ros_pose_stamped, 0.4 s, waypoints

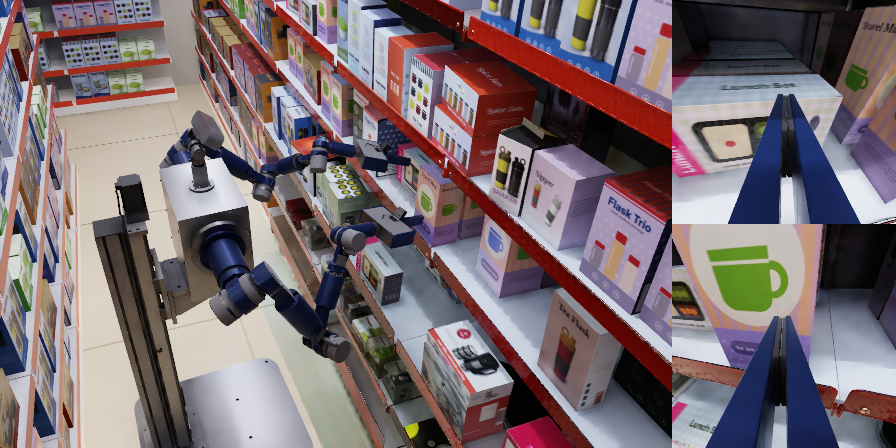R 670 -113 437, 96 21 -21, 20 -98 -5, 0. L 764 147 488, 93 -23 -28, -22 -97 4, 0. Base. Camera -143 -1387 1442, 32 76 -56, 92 -39 0
right_pose: {position: {x: 0.6701, y: -0.1134, z: 0.4369}, orientation: {x: -0.775, y: -0.063, z: -0.623, w: 0.083}}
right_gripper: {position: 0.0000}
left_pose: {position: {x: 0.7636, y: 0.1466, z: 0.4883}, orientation: {x: 0.796, y: -0.077, z: 0.594, w: 0.085}}
left_gripper: {position: 0.0000}
base: {forward: 0.0000, left: 0.0000, turn_left: 0.000}

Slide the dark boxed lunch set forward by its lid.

right_pose: {position: {x: 0.6698, y: -0.0989, z: 0.4339}, orientation: {x: -0.781, y: -0.051, z: -0.619, w: 0.071}}
left_pose: {position: {x: 0.7668, y: 0.1615, z: 0.4940}, orientation: {x: 0.805, y: -0.061, z: 0.586, w: 0.065}}
